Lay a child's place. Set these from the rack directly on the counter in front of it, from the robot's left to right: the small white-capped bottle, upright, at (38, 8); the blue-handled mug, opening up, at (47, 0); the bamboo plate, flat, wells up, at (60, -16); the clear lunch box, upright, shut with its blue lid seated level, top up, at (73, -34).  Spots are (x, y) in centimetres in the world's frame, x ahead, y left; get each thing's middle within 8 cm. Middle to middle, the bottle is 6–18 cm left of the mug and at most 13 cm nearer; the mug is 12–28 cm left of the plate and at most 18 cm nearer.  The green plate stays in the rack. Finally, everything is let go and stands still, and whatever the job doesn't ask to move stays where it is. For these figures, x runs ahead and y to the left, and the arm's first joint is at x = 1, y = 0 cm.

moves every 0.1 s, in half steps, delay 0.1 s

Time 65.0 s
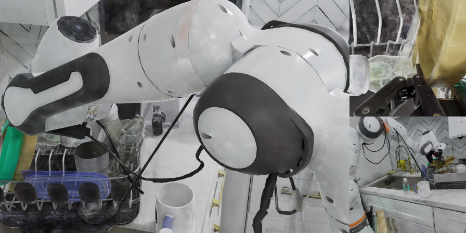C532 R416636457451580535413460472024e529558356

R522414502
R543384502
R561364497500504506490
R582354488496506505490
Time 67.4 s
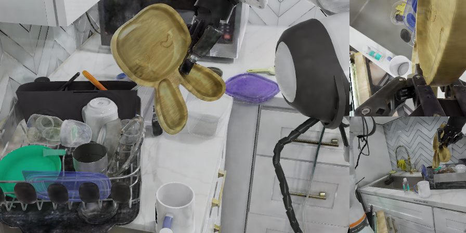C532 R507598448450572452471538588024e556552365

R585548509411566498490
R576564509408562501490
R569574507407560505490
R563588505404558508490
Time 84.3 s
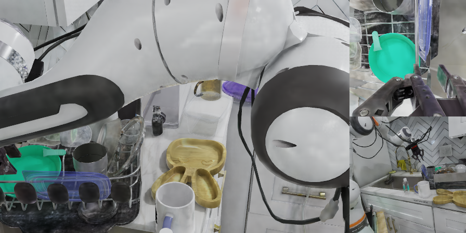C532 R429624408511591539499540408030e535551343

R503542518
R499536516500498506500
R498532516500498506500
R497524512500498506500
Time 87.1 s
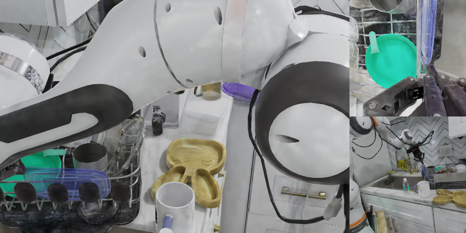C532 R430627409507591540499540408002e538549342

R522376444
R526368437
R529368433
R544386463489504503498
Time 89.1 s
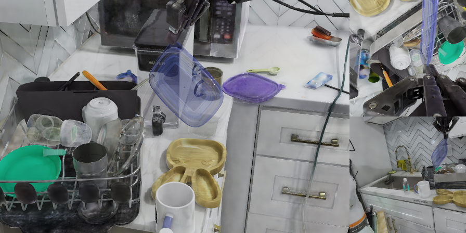C532 R503584459452588506447477419002e569543342

R571520639472516540498
R570524642475514538498
R571526647475514538498
R570528649475512537498
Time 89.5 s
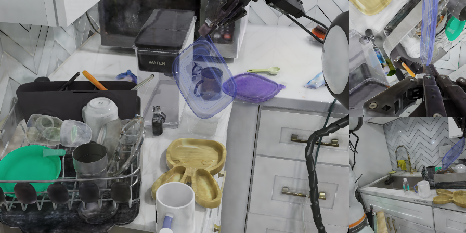C532 R519588478433574503444451433002e565548358

R570530649475512537498
R570532649477512537498
R569534646475512537498
R559544635472512540498
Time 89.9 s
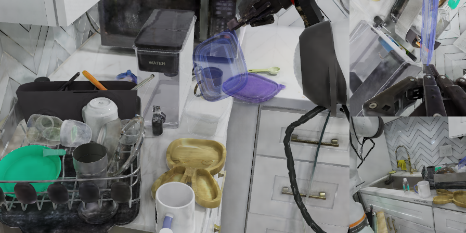C532 R536593500418556506449431449002e568560378

R551554627470512541498
R533576609466514546498
R519594593465516550498
R498618572461520556498
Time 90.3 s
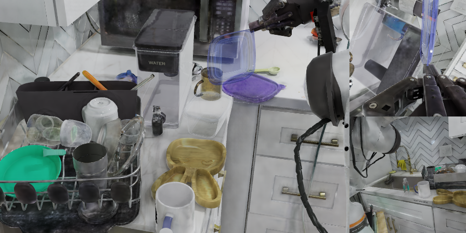C532 R550603518407535513462412470002e577576394

R485632560460524561498
R471640552462526562498
R463646543464528560498
R450630529475520543498
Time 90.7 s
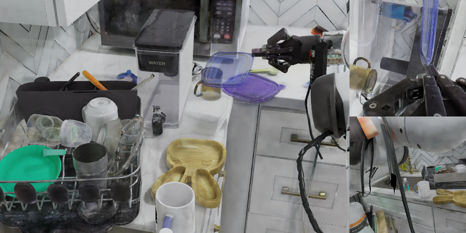C532 R552627526403510524488401494002e581587401

R440610520486510527498
R442570513496502513498
R449538511504498507498
R460512509507496504498
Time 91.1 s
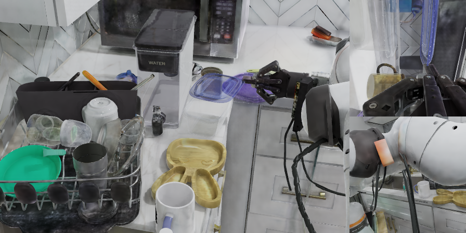C532 R547643528404502529499400504002e580593403

R467500507508496502498
R469494506510496503498
R469494506510496501498
R469494506510496501498
R469496506508496500498
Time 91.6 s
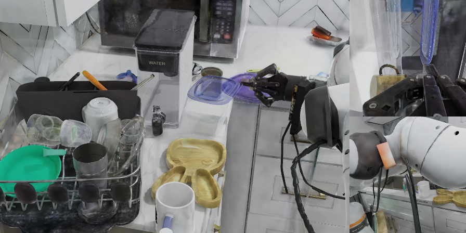C532 R547644529404501530500400503002e580594404

R472496504506496502498
R480500505
R491502504
R499504504
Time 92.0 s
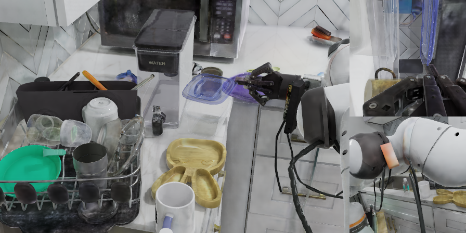C532 R543643529404500528500400501002e579595404

R504502501
R506500500
R506498500
R507498498
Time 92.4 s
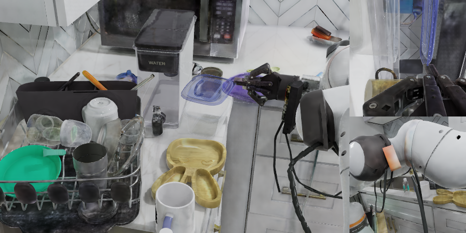C532 R543644530404500528500400500002e579596404

R505498497
R501498496
R499498496
R499498496
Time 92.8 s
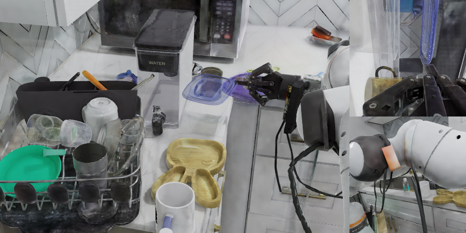C532 R543643530404500528500400500002e579596404

R499498496
hold
hold
hold
hold
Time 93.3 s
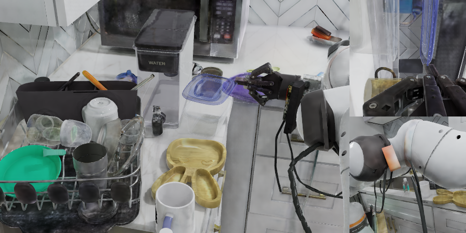C532 R543643529404500528500400500002e579596405

R500512500
R498522499
R498538501
R497548503
R496548505
R496542507
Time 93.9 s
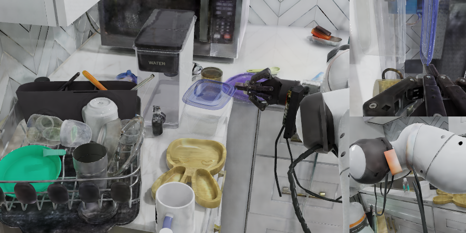C532 R543649529404500528500400503002e579598405

R498524508
R498510508506502500498
R500500508506502500498
R500496508506502500498
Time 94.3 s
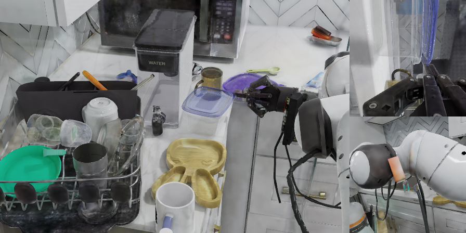C532 R543653529404501528500400503002e579601406

R500496508506502500498
R500498508
R498498508
R498500506
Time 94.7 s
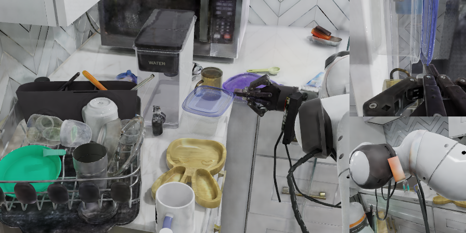C532 R543652529404500528500400501002e579601406

R498502506
R501504504
R501502504
hold
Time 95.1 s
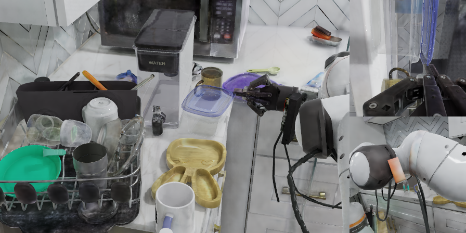C532 R543652530404500528500400500002e580601406

hold
R499506502
R500514500
R500520500
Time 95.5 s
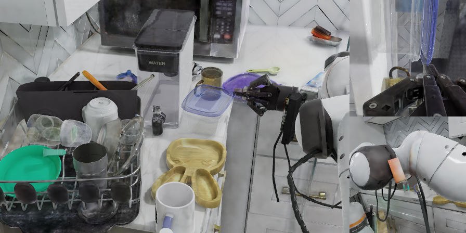C532 R543653530404500529500400500002e580602406

R500524500
R500518500
R500510500
R500504500500498500520
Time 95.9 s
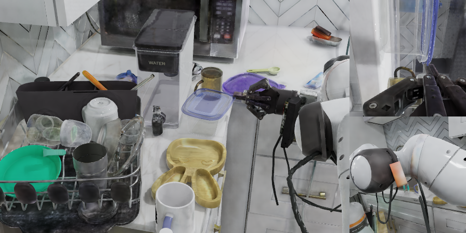C532 R543655530404500529500400500002e580603407

R501504498500498500520
R501504498500498500517
R501504498500498500508
hold
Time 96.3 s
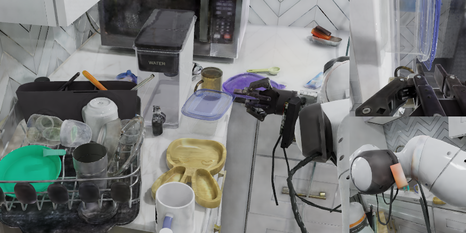C532 R543656530404500529500400500022e580604407

hold
R499498496
R499498496
R499498496
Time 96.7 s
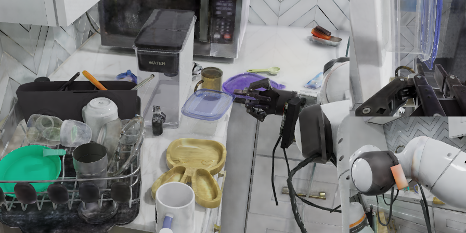C532 R543656530404500528500400500022e580604407

R499498496
R499498496
R499498496
hold
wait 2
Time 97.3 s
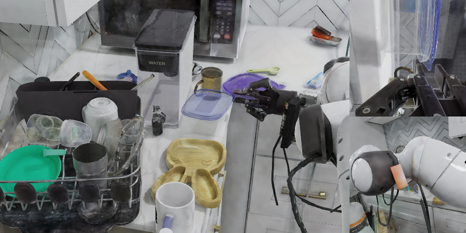C532 R543656530404499528500400499022e581604407

R516502494
R530502490
R550488477498500499507
R564474466498500499507
R561450453498502499516
R552426442499502498512
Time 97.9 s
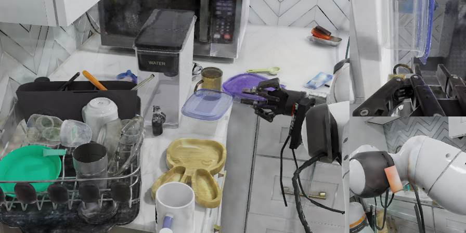C532 R551654527404498527501400499032e584602406

R532426445497502497513
R516436451497502497505
R503460461
R496482470
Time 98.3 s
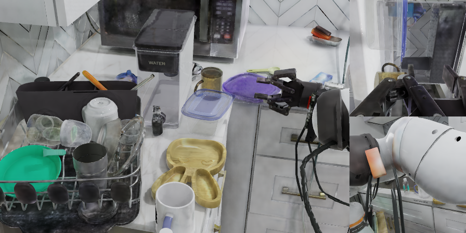C532 R557644522404499527501400499046e586595403

R494496477
R495500482
R494500486
R493496488
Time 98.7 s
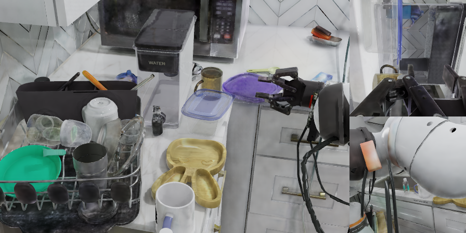C532 R557644521404499527501400500046e585592402

R493496488
R496500491
R500506494
R502510499
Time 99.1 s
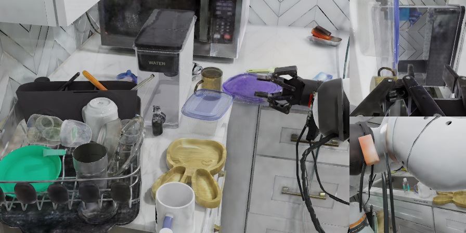C532 R556642519404499527501400500046e584589401

R503510503
R503508505
R500504506
R500502506
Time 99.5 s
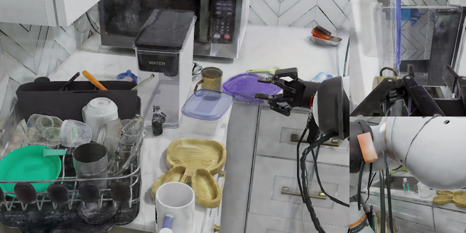C532 R556643519404500528501400500046e584589401

R498500506
R499500504
R499498504
R501498504
R501498504
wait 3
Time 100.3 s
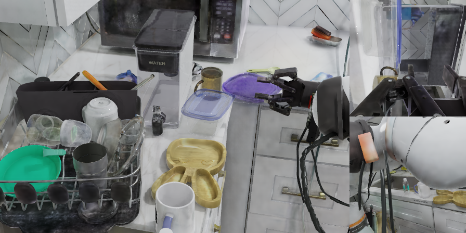C532 R556643519404500528500400500046e584589401

hold
hold
hold
hold
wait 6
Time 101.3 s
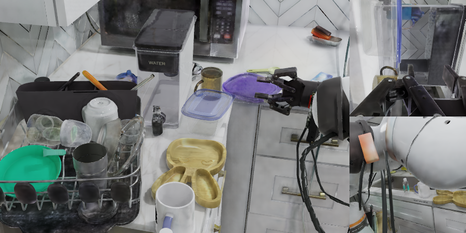C532 R556643520404500528500400500046e584589401

hold
hold
hold
hold
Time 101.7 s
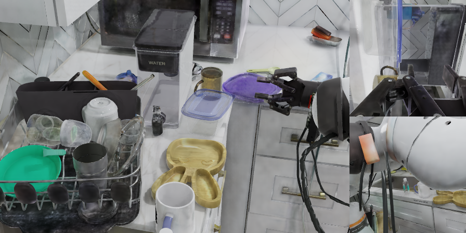C532 R556643520404500528500400500046e584589401

done
